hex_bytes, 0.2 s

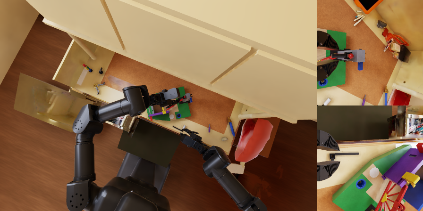R 171 1054 -58, -37 86 36, 49 -15 86, 20. L 113 917 152, 65 74 17, 23 2 -97, 20. Camera 1126, 0 99 12, 100 0 0

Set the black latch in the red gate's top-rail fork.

7F97F382980B8137F2C75800800800800800800C90
